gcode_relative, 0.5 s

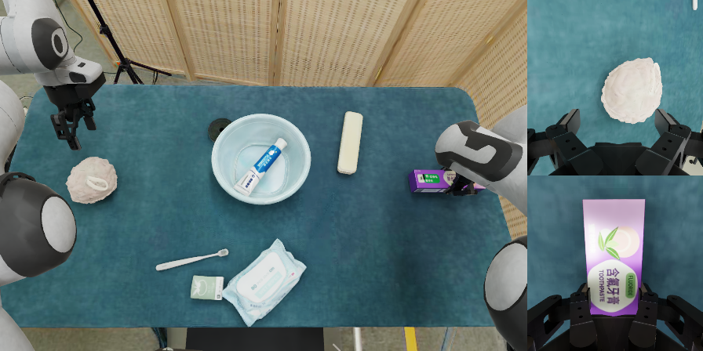R 572 -496 34, -1 1 -100, -100 -5 1, 45. L 598 467 126, -48 -2 -87, -87 -3 48, 85. Camera 241 3 856, 36 1 -93, 5 -100 1

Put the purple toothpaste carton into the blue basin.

T1 G91 G1 X-0.4 Y76.1 Z67.7 A0.1 B-0.2 C-5.2 S4.9
